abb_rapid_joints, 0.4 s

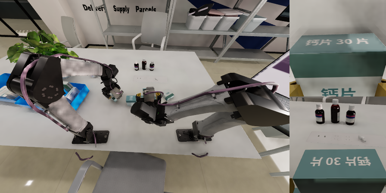R joints 78 92 41 6 73 41, 221 -36 133, 98 0 -21, 1 -100 6, 94. L joints -18 101 63 -50 -5 110, 300 230 33, 6 7 -100, -79 62 -1, 63. Camera -89 -3 547, 58 -2 -82, -2 -100 1
T_ROB_R: MoveAbsJ [77.7,92.5,40.7,5.6,72.9,41.3], vmax, fine, tool0;
T_ROB_R: g_MoveTo 93.6;
T_ROB_L: MoveAbsJ [-17.9,101.1,63.5,-50.4,-4.8,110.3], vmax, fine, tool0;
T_ROB_L: g_MoveTo 63.5;

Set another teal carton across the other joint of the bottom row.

T_ROB_R: MoveAbsJ [82.4,85.8,36.9,-0.8,72.9,44.2], vmax, fine, tool0;
T_ROB_L: MoveAbsJ [-24.3,85.5,61.9,-52.6,-18.3,87.2], vmax, fine, tool0;
T_ROB_L: g_MoveTo 56.3;
